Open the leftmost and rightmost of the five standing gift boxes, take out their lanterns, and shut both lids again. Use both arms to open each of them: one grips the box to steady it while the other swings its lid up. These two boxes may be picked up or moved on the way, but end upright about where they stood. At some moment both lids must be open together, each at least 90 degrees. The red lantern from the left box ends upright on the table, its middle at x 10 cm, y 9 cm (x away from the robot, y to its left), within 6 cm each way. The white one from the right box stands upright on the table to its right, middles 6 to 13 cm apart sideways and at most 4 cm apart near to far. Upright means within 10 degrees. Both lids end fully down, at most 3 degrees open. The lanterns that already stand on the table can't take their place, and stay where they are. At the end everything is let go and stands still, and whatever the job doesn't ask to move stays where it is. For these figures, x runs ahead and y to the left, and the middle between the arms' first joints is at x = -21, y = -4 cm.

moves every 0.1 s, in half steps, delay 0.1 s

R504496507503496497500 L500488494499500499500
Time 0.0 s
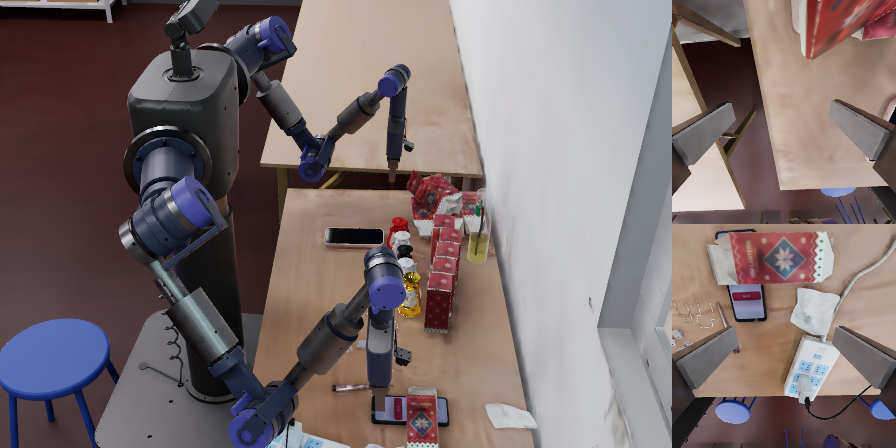C535 R524787521504600501490501400090e473778504 L546803757498600502489502401090e493789768

R507494510503490494500 L503472489500504494500
R517482523506480489500 L504446473499506490500
R525472534510472485500e509488483 L505424462497506486500
R534466546514464480500e510484482 L516416442496508482500
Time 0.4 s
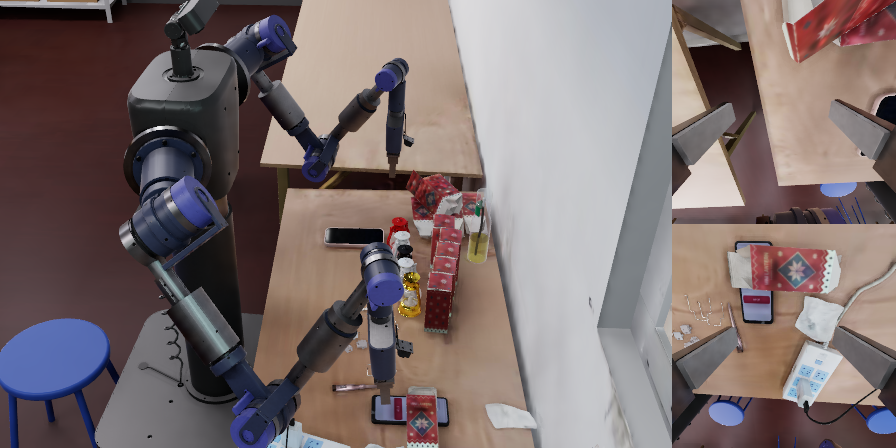C535 R526784525510599506501506400090e474777504 L546796754501600501487501401090e497787764

R538462550514458478500 L525416425495510480500
R542466554516456476500 L533428408495510480500
R542474557516458476500 L541440399495508480500
R542486560516458476500e493502496 L542450391495508480500
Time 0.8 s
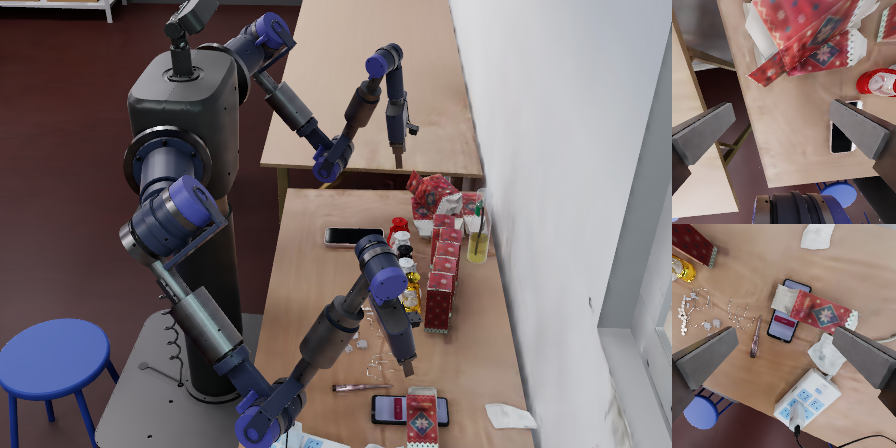C535 R535776536523595521534513407090e476776503 L551781738513599498483500402090e507781752

R545494563516456476500e490506496 L542456389495510480500e524474451
R545500563514458478500 L539464386495510480500e517478455
R546502564516458479500 L535470384496510479500
R546504564517458478500 L532472381496508479500
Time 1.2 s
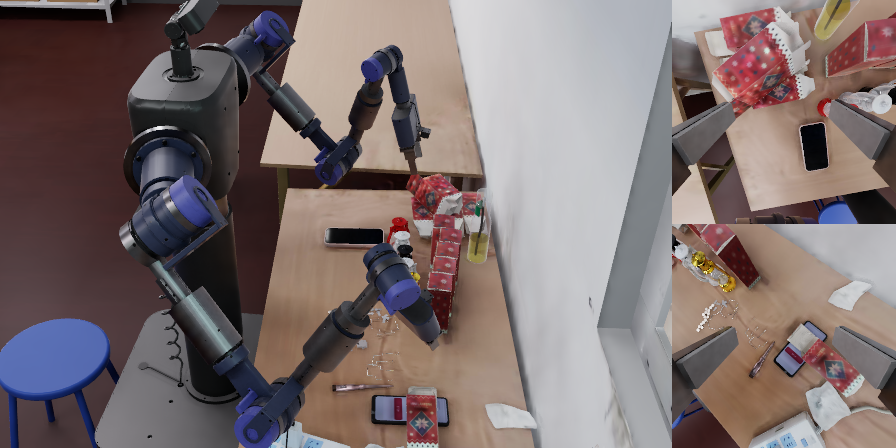C535 R545773550530586541564514425090e476777505 L560773714527596493478499403090e511776741

R545504563517458478500 L532474381496508482500
R545504565517458478500 L534474380496510482500
R546504564516458476500 L532474379495510480500
R539504557514464480500 L526476393496508482500
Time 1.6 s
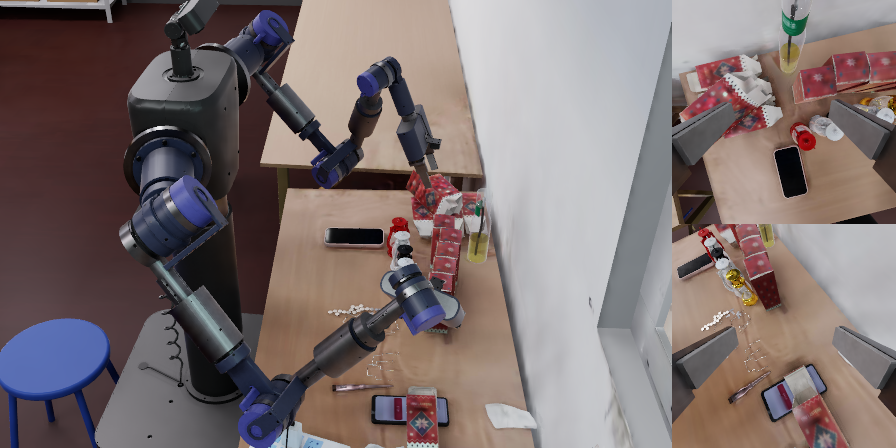C535 R554773564527575560587507451090e476778509 L567769690538592488473499404090e512773731

R535502550513468485500 L523478407496508484500
R525502534509478489500 L516484437497506489500e514482494
R515504519504488493500 L510488459499504493500e517486506
R507506507501494496500 L506492483
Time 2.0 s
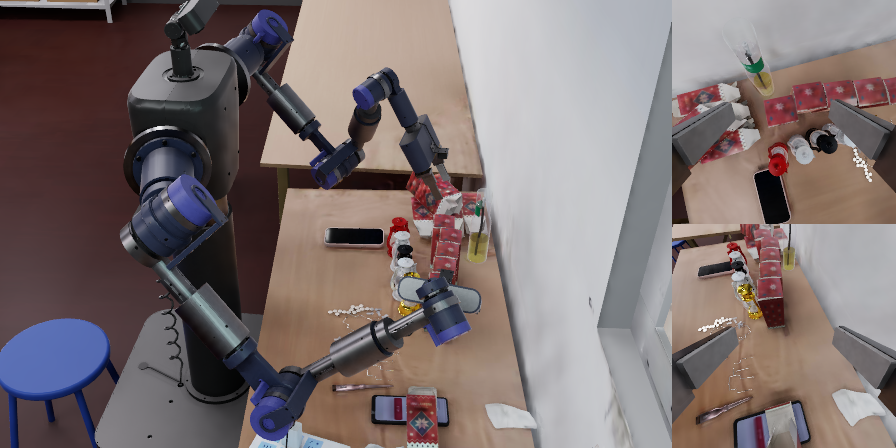C535 R561773573521567571596500471090e480778513 L571766673546587485470499405090e512770726

R503506500 L501494493
R500506497 L499496499
R500506497 L499496499
R500506497 L499496499
R500504497 L500496497
L499498499
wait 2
R500504506501500501492 L493502487499500496460
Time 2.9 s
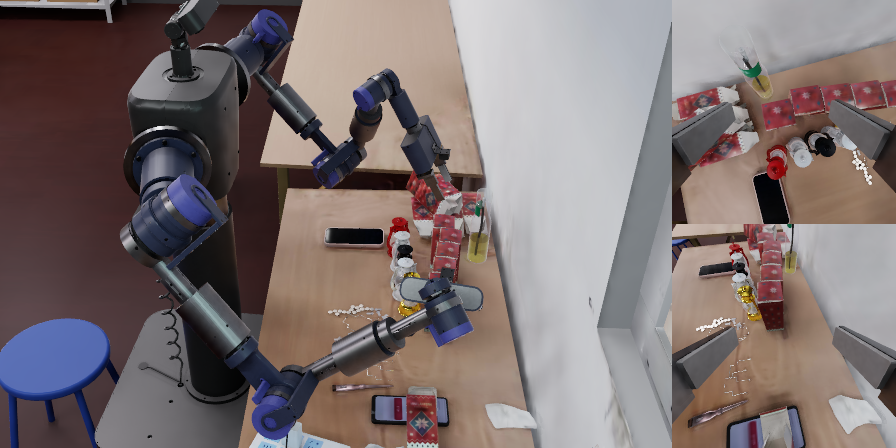C535 R562773574521567572596499473090e480778514 L572765671547587485469500405090e513769726

R498508510501498501492 L486506477497500494460
R497520525503496500500 L471516453496502487460
R497530537506494500500 L458524429493502482460e469526503
R495538547507494499500 L443532410493502479460e460530502
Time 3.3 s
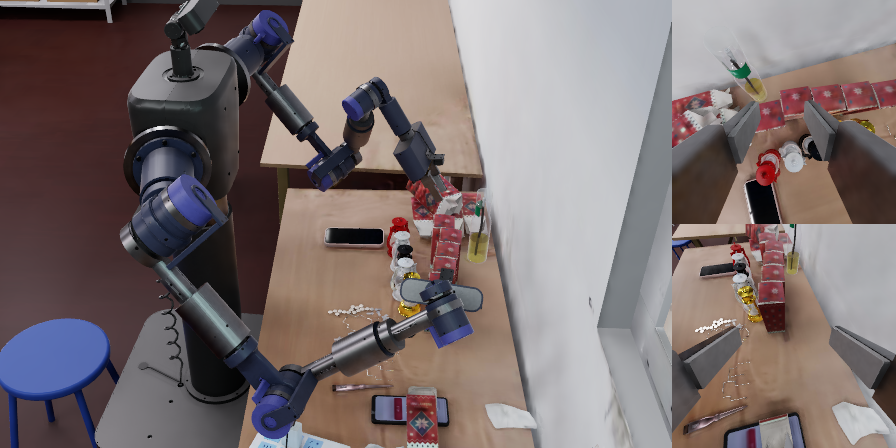C535 R562775577520565573597499474084e479779515 L568767664553583482469500405032e509772725

R494542551509492497500 L436534400492502474476
R494544554508492500500 L434536396492502474500
R495542552508492500500 L434538396492502474500
R497538548506494500500 L449542396492502472500e473512490
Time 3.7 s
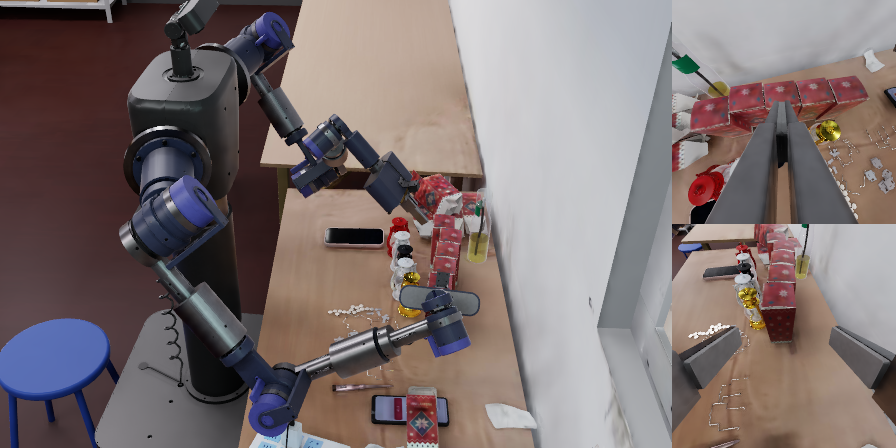C535 R561784588516561578598499480083e475783521 L555773643567570477468499405000e500778724

R498534544504496501500 L460548396493502473500e487502490
R501526535 L478548406493502476500
R501520527 L491546416493502479500
R501514518 L498534443497500486500
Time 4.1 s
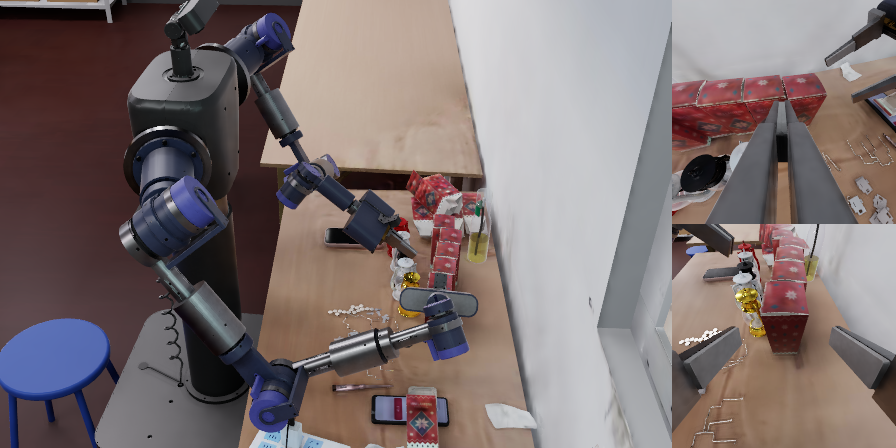C535 R561790596514559580598500483083e474785525 L549783622579555472467499405000e495779721

R501508510 L499520465497500491500e514486489
R501504504 L500508483e520488497
L501500496
hold
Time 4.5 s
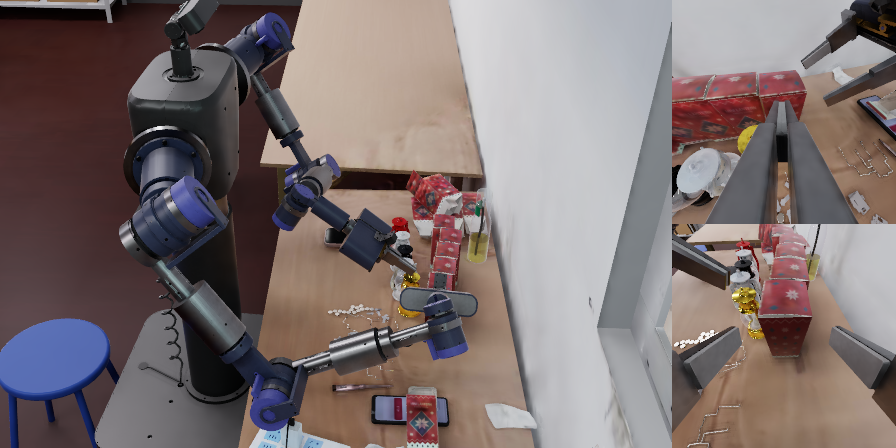C535 R561792598514559580598500483083e473785527 L548787615582550471467499406000e496778719

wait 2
R500504503 L500502500
R500508508 L503504500
R501516516501500499500 L507508499
R504522521 L513510499e523486500
R503528525 L516512499503498500500e527482499
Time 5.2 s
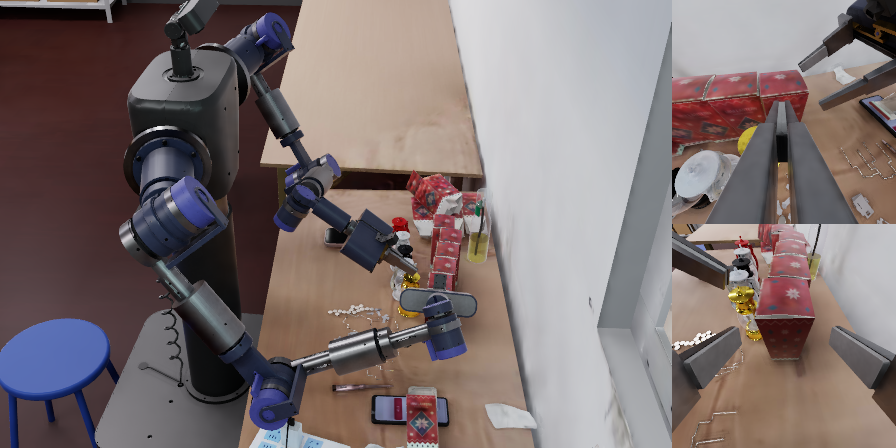C535 R562794600514558580598500483083e473786528 L549788615582550471467499406000e496778719

R503530528 L518514499
R504528527 L516514496
R503524523 L513512496
R503516514 L509508497
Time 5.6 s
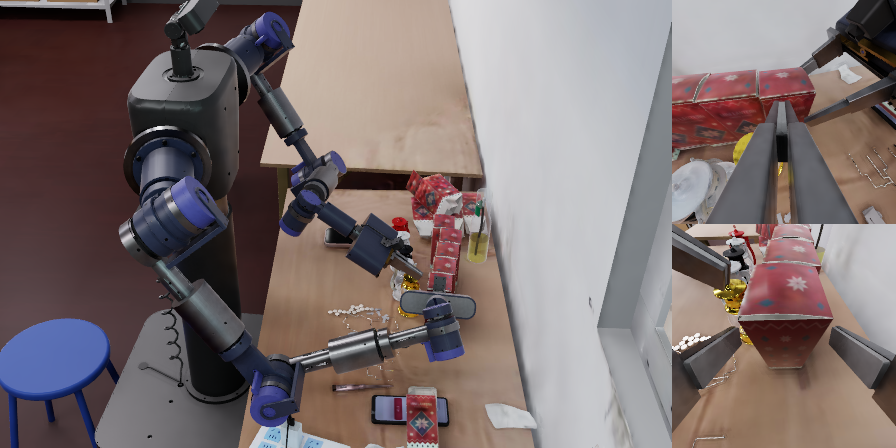C535 R563800605514558580598500483083e472787531 L553790615582550472468500405000e500775719

R501512510 L506504500e520486500
R501506504 Le518486499
hold
hold
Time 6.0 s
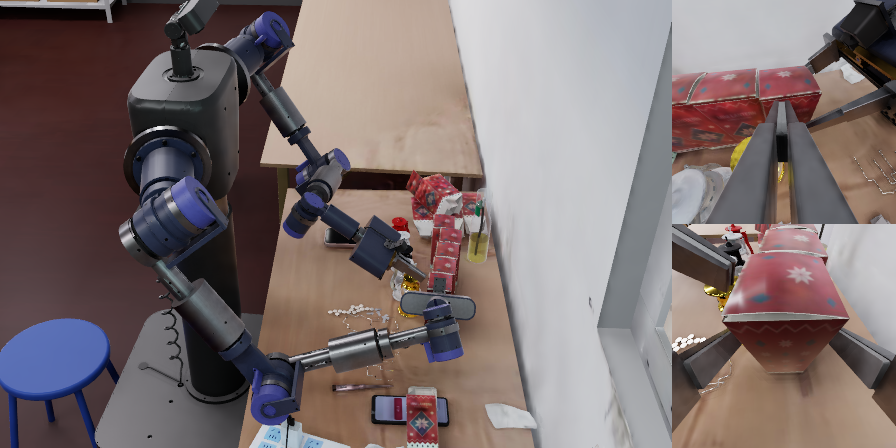C535 R563802607514558580598500483083e471787532 L554792615582550473468501405000e502774720

hold
R500500500499500499465
R500500500499500499465
R500500500500500500482
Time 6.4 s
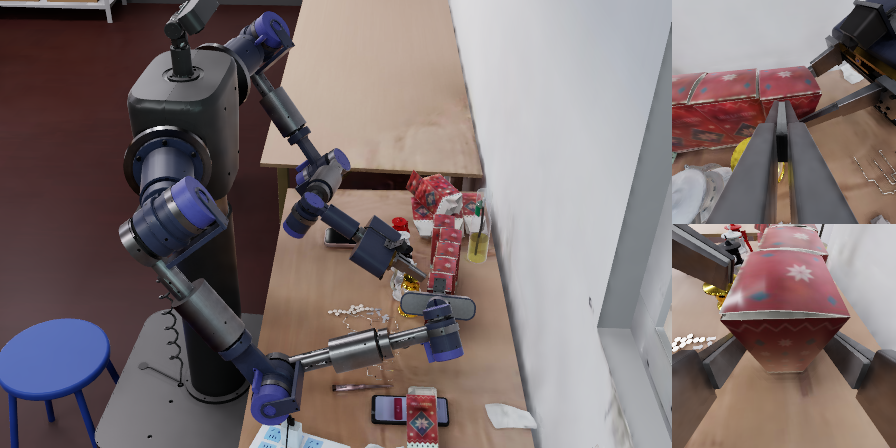C535 R563802607514558580598500483063e471787532 L554792615582550473468501405000e502774720

R500500500500500500490
R500500500500500500490
R500498500500500500490
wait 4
R500494500
R500488500
R500486500
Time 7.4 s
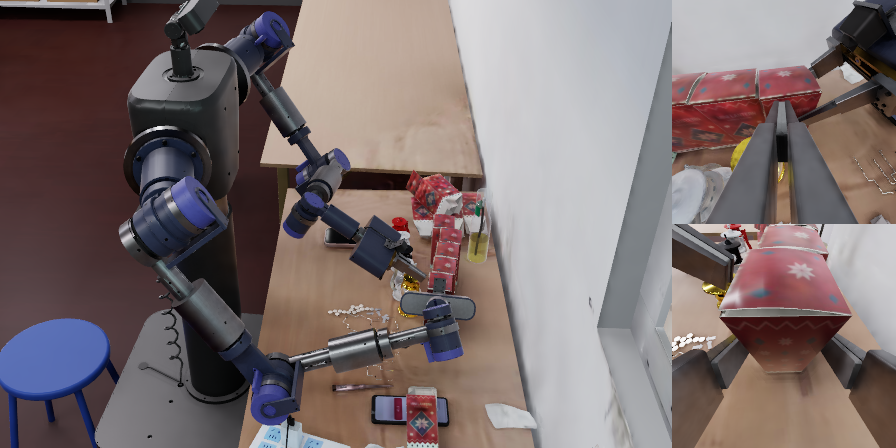C535 R563802607514558580598500483059e471787532 L554792615582550473468501405000e502774720

R499486501
R500492500
hold
hold
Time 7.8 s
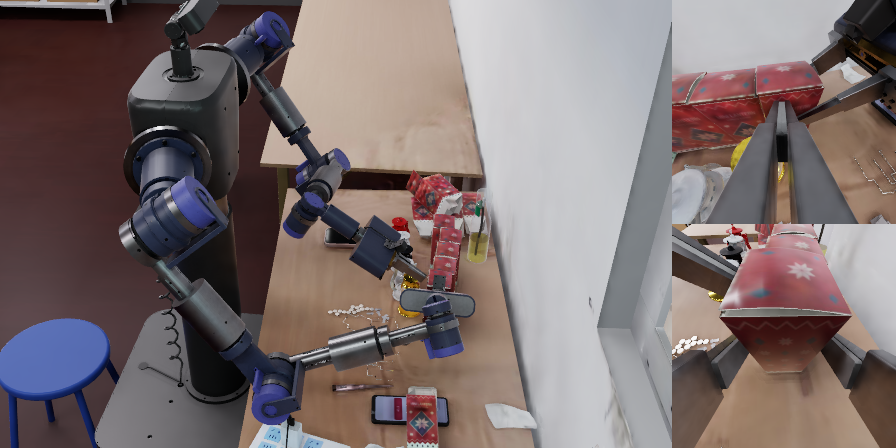C535 R562800607514559580598500482059e472787532 L554792615582550473468501405000e502774720

hold
L501502499
L503502497
L503502497
L503502497
L504504499e516486496
L504504499e518484496
L506500497
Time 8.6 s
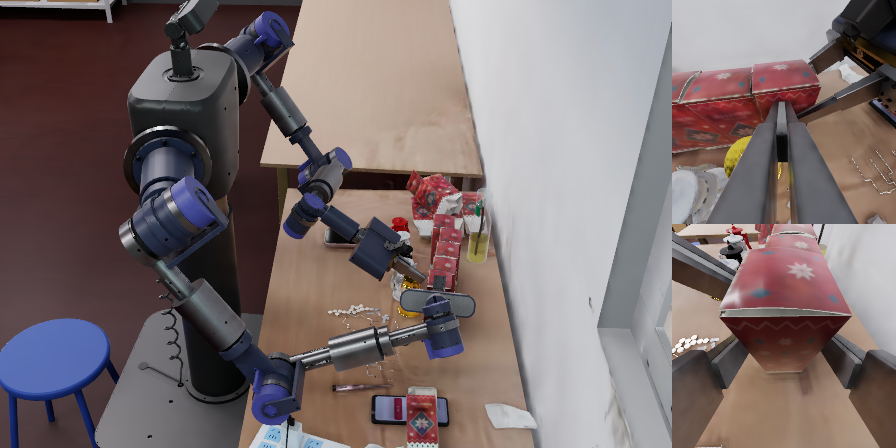C535 R563800607514559580598500482059e472787532 L554792614582550472468500405000e504773719

L504500496
L504502499
L504504499
L500500500
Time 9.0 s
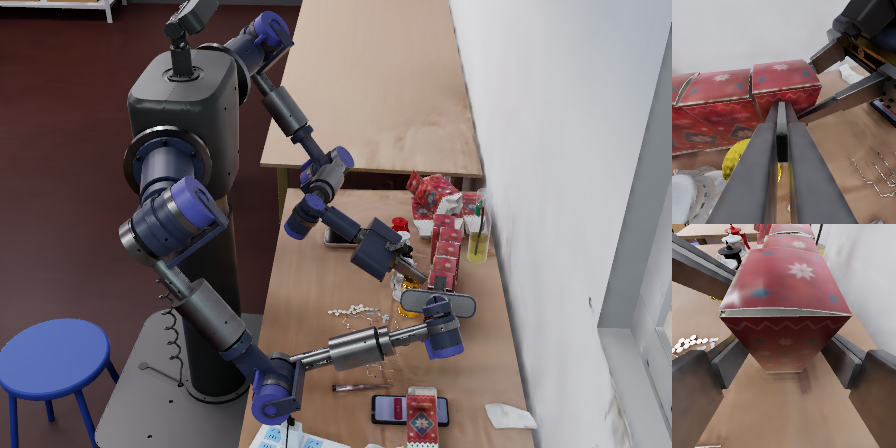C535 R563800607515559580598500482059e472787532 L555792613582550472468500405000e505772719

L500500500
hold
L500500500
L499498501
L496498501
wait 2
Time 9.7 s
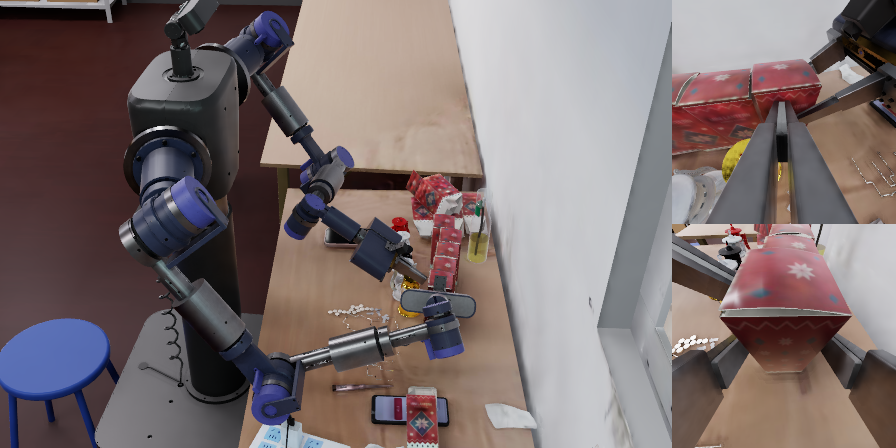C535 R563800607515559580598500482059e472787532 L555792613582550472468500405000e505772719

hold
L503498500
L507494499
L504492499
L503490500
L503486500e517484497
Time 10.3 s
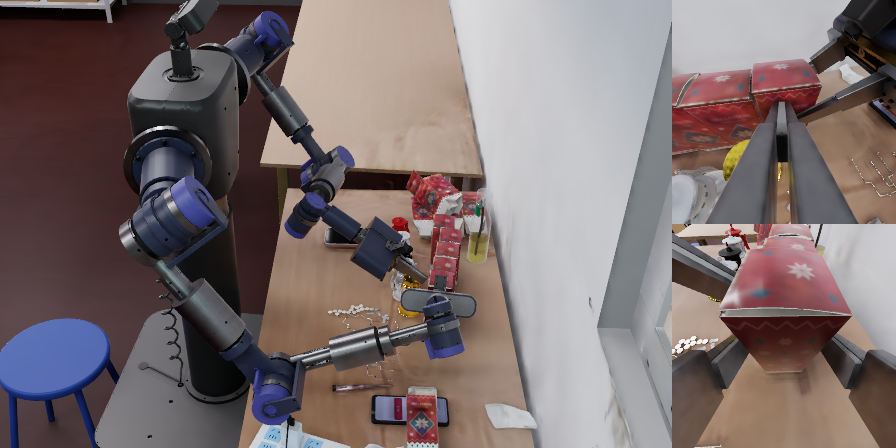C535 R563800607515558580598500482059e472787532 L555792613582551472468500405000e505771719

L503486500e520482497
L504484499
L507482499
L510480499
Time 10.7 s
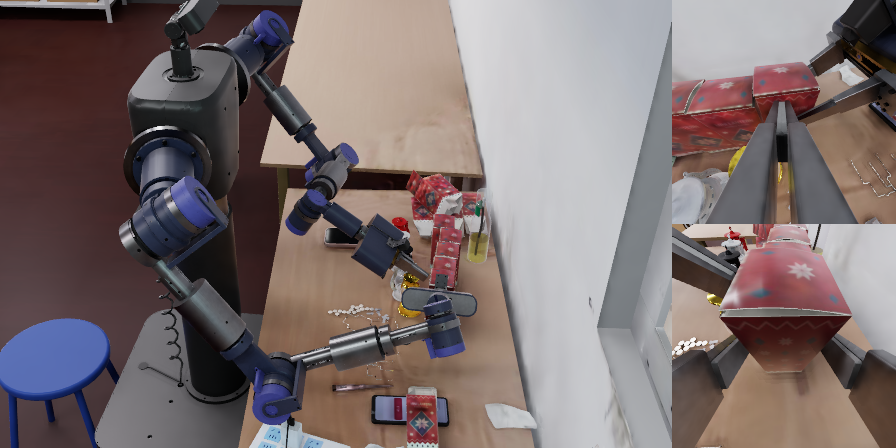C535 R564799607515558580598500481059e472787532 L555790613581551473468500405000e508769718

L511478497
L514476497
L517476497e524476496
L521480496e527472499
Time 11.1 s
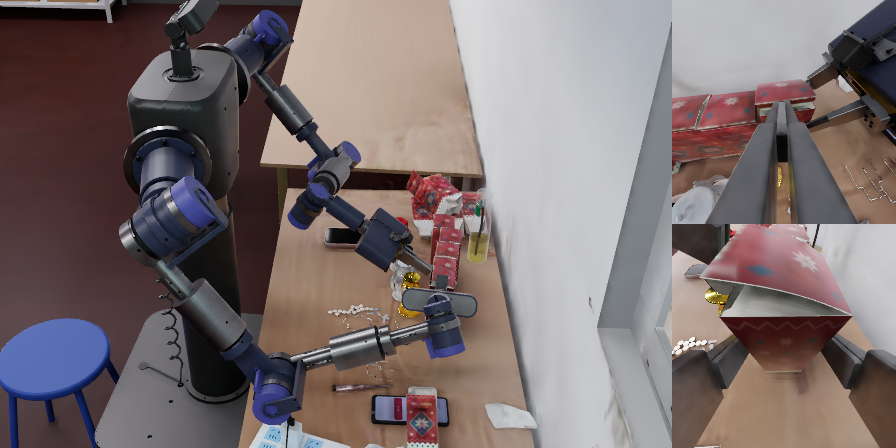C535 R564799606515559580598500481059e472787532 L557784613582550472468500405000e510766717

L525480497
R499502501 L527488496
R497504503 L528494497
R499506501 L528500497
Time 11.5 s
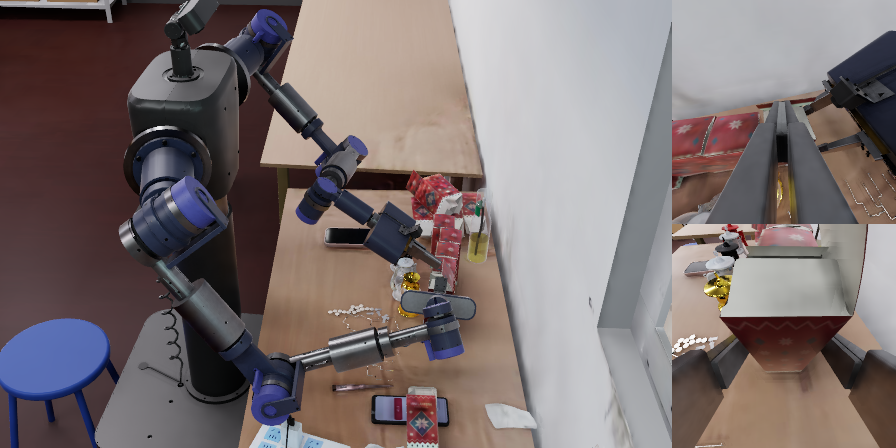C535 R563802606515559579598501481059e472787532 L563779611582549471468499405000e514762717

R501506501 L528504497
R500504503 L528508497e517482503
L527504496e518482502
R500504500 L527504496
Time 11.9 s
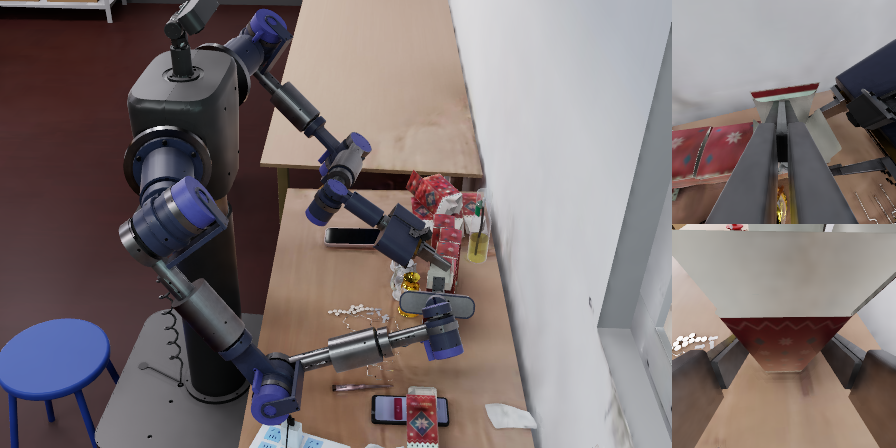C535 R562802607514559580599499483059e471787532 L569781611582550472468500405000e516760717

R501504499 L524508496
R501504499 L518510496
R500504500 L514510497
L503502500
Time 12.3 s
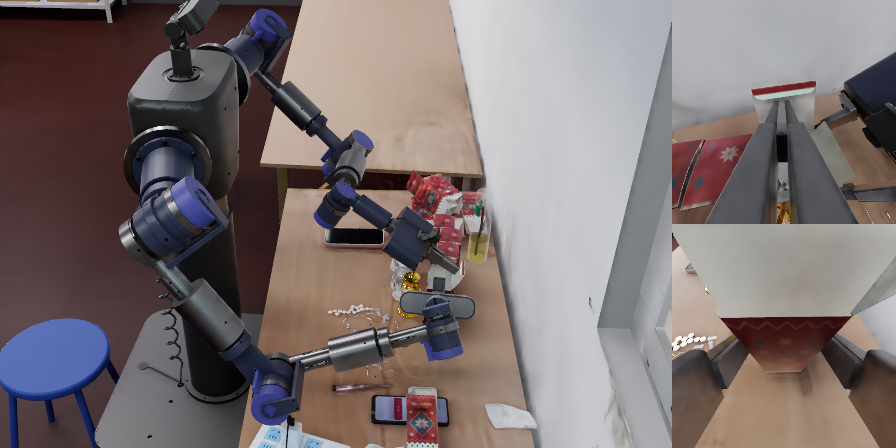C535 R562802607514559580599499483059e471787532 L573783610582550472468500405000e518759718

L494496503
L496496501e508490503
Le510490502
hold
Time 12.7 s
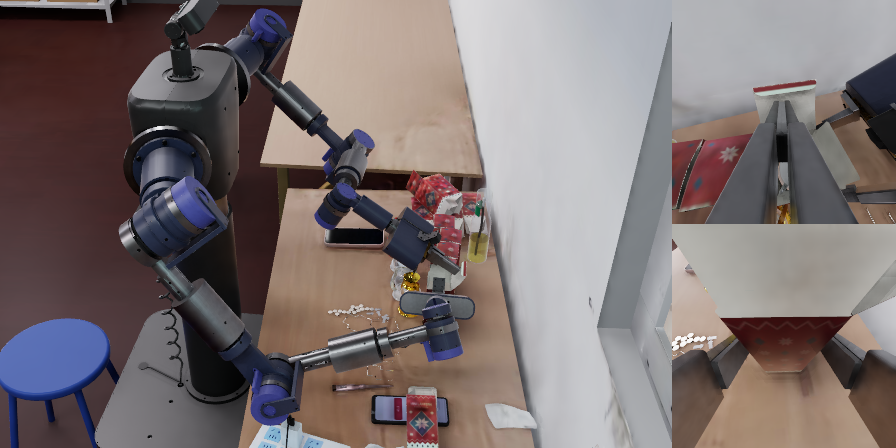C535 R562802607514559580599499483059e471787532 L573783611582550473468500405000e518758718

hold
hold
hold
hold
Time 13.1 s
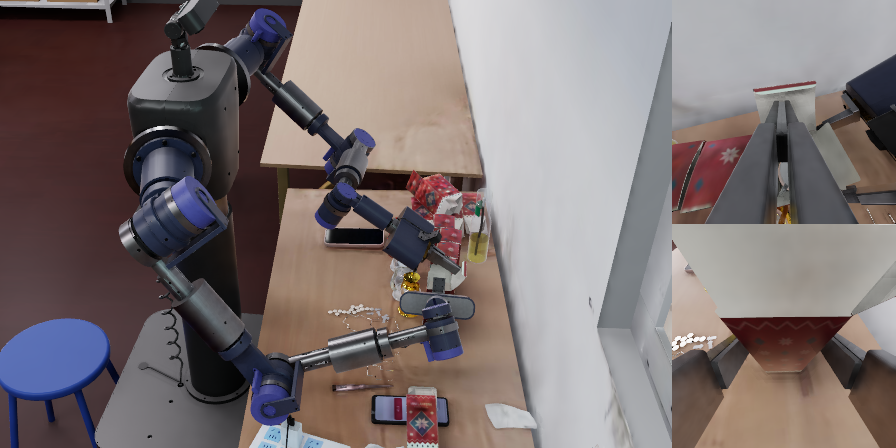C535 R562802607514559580599499483059e471787532 L573783611582550473468500405000e519758718

R501500499500500500518 L493498501500500500540
R500500500500500500518 L484496501500500500540
R501498499500500500507 L472492511500504500540
R500496497 L464488518500508500540
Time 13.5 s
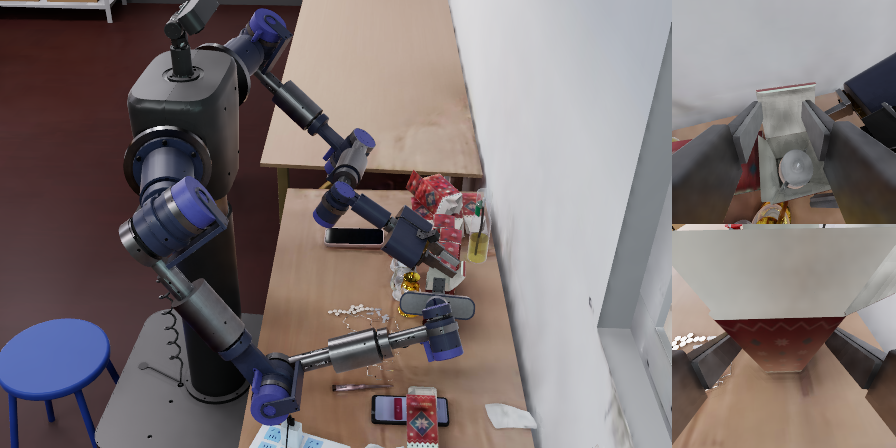C535 R562802607514559580599499483076e471787532 L571782611582550472468500405043e519758719

R497484486 L471488542501518501531
R496472476 L480488559503528503511
R485454470499506499500 L495490581506538503500
R473440467499512499500 L503490589506548503500
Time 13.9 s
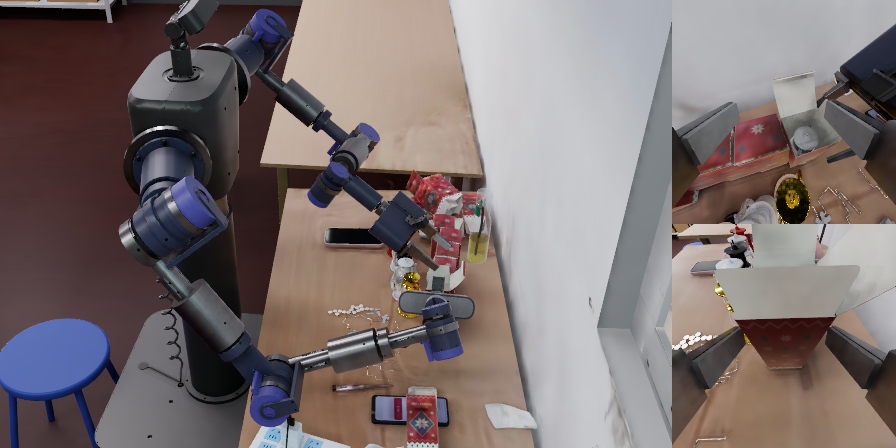C535 R561798605515558580598499482076e470788531 L565779620576551459452501412081e523759735

R461430483497526500500 L512492598504548504500
R450428501496538501500 L512494601504548504500
R459440538496544499500 L510492602506548503500e496456684
R470456566497548497500 L510490602506548503500e486440671
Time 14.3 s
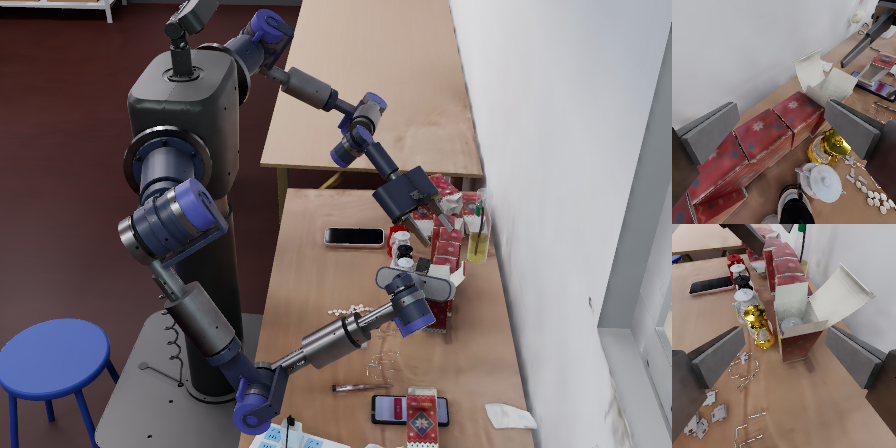C535 R554783602532560573592500460076e463791531 L566777639555555437423504436081e529752773

R488474596497550497500 L509492598503548506500
R505486616499550499500 L512490601506548506500
R512490626501550499500 L515490601504546504500
R512490629501550499500 L518490598503544506500e481412580
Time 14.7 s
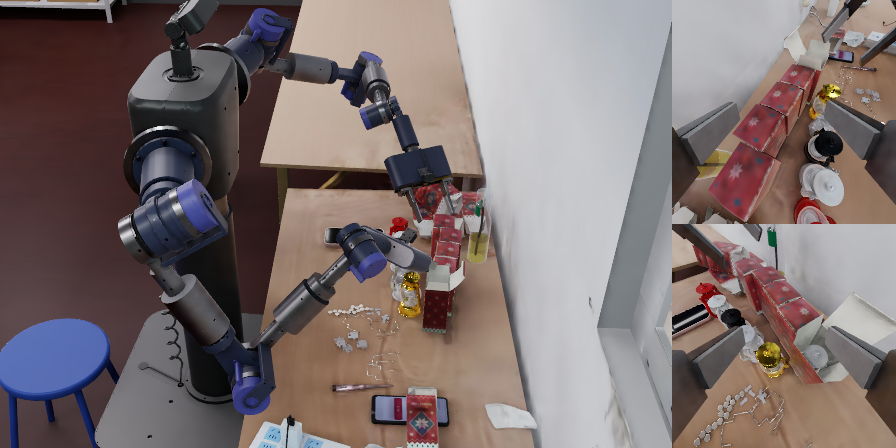C535 R553780622557561555570499428076e455794551 L566776659525559424404504471081e527735804

R510494627500550497500 L526506601503540506500e475466552
R510496627500550494500 L526518601501540507500
R510508627503548492500e499466593 L530534594500536508500
R510520625503546489500e516462577 L533546582500530508500
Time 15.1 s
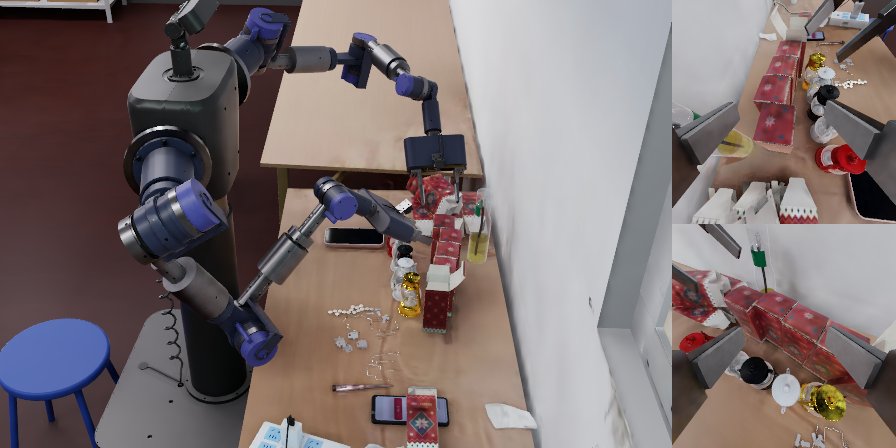C535 R555779648575559530537500407076e449789579 L571779678502562422400503500081e524726814

R513528602500540486500 L522544543500518506500
R509526592502536484500 L511538514500512503500
R505522565502524490500e576462523 L506526497
R507508538497514491500e581466505 L500516489
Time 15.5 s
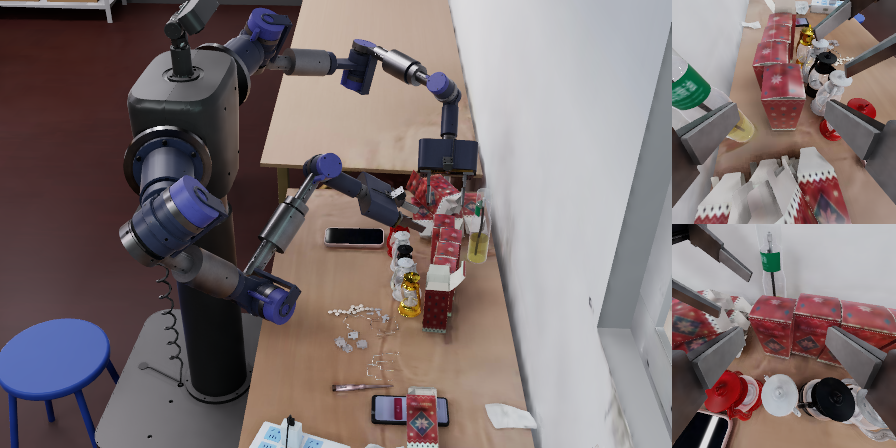C535 R557786669585552508509501400076e453781592 L576787687490562423401501513081e524730812

R507502513499508496500 L499506493
R504498504
hold
hold
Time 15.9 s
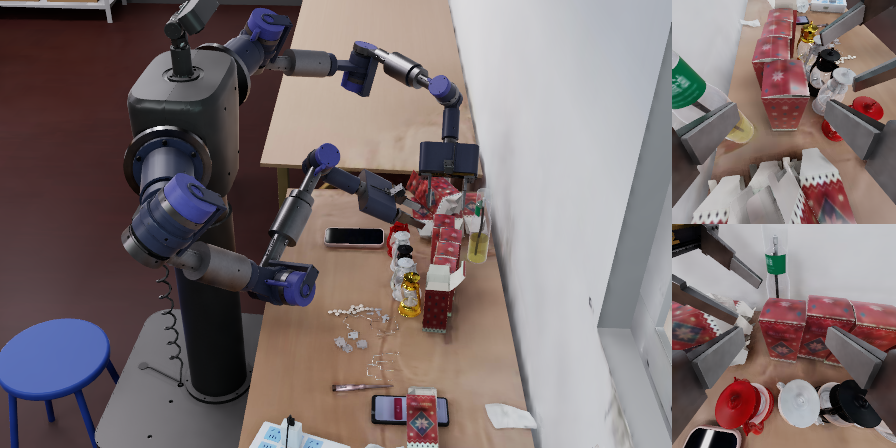C535 R558786673587550503504501400076e463777593 L576789686490562422401500513081e525730810

R500500500500500500460 L499504496
R500500500500500500460 L497506494
R500500500500500500460e530494485 L494512489503500500500
R500502500500500500460e540492481 L494520483
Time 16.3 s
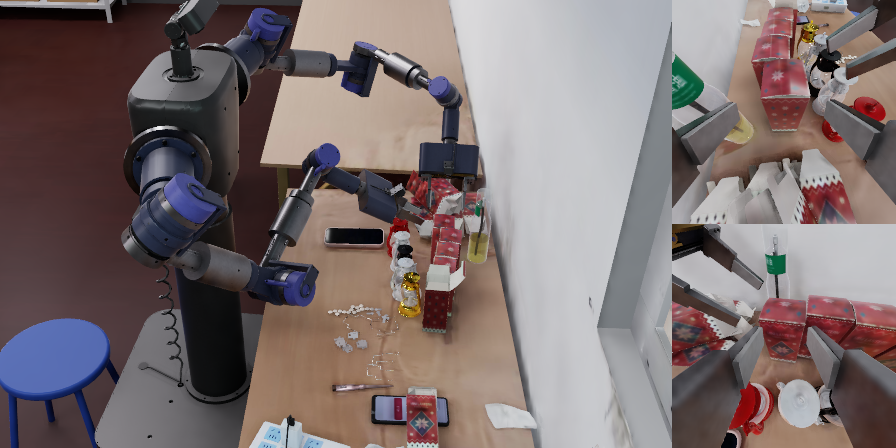C535 R558787673587550503504501400035e463777593 L576790685490563423401500513081e525731810

R509506497499500499472 L493524479
R509514497500500500493 L495526477
R510522499 L495528477
R511528497e541492476 L495526477
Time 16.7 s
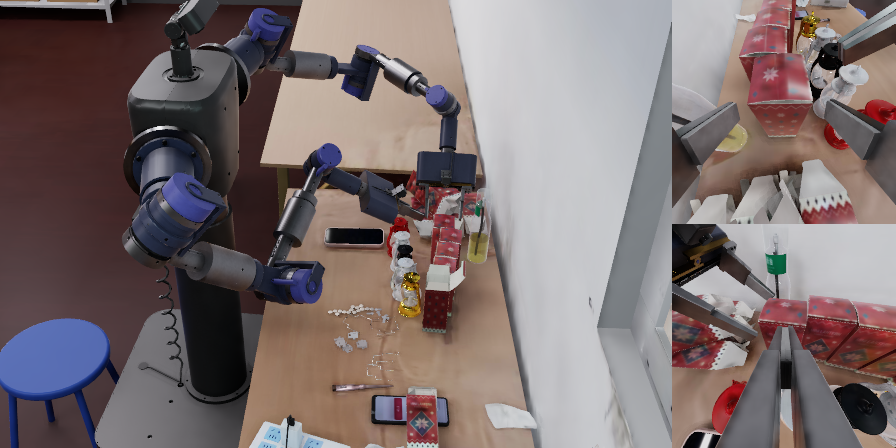C535 R559787673587549504504500400000e467777591 L574794681489563423401500514081e526733807

R513530496e545490475 L496522482
R517524494 L497520483
R510520496 L500514489
R506512497 L499508493
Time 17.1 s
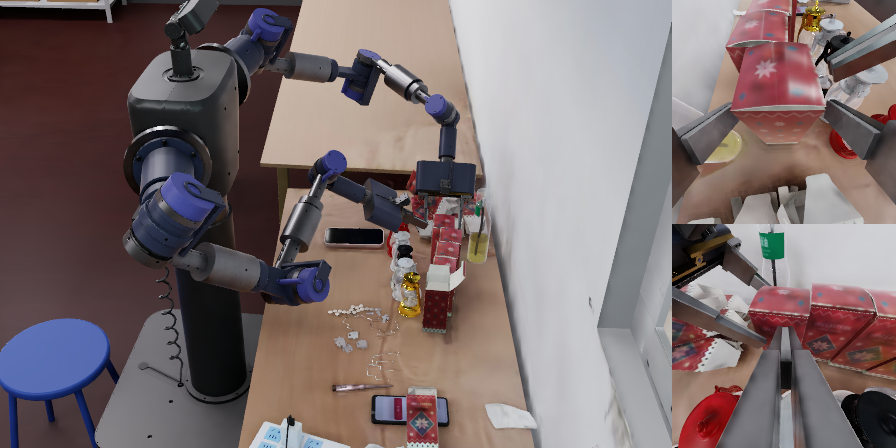C535 R562793672587550504504501400000e471776588 L573799677489563423401500514081e527735804

R503506497e527492488 L500504497
R500504497e527492488
R501502496
R501502496
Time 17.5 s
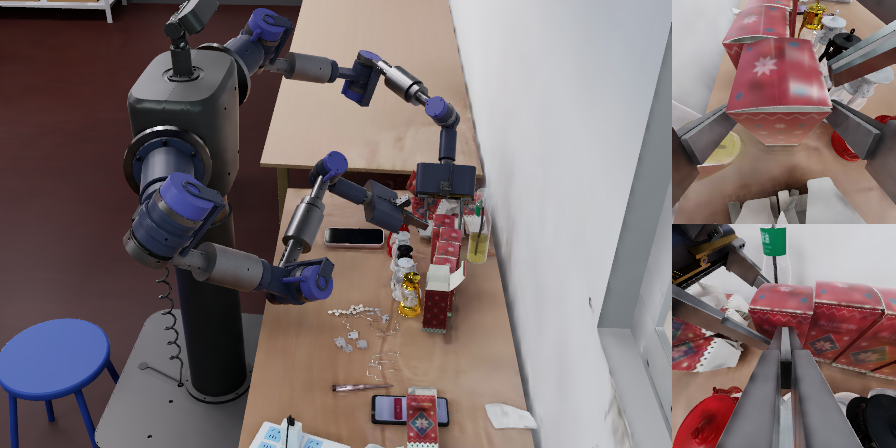C535 R562794673587550504504501400000e473775587 L573800676489563423401500513081e527735804

R501502496
hold
hold
hold
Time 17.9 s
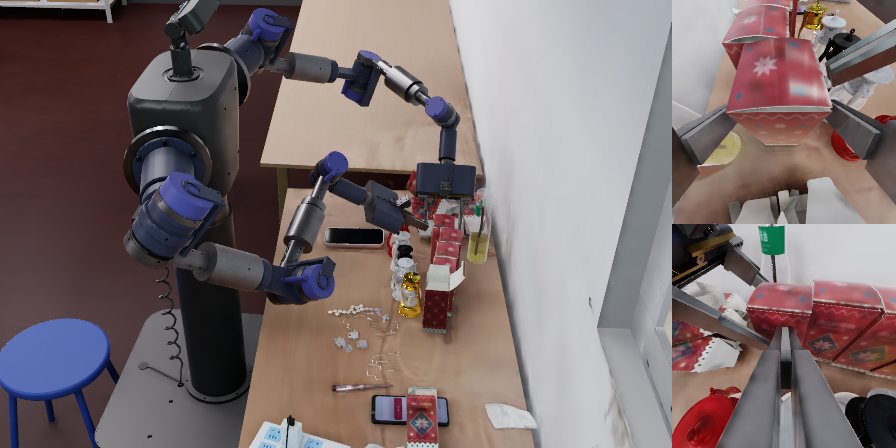C535 R562794672587550504504501400000e474775587 L573800676489563423401500513081e527735804

hold
L500500500500500500466
L500500500500500500466
L500500500500500500483
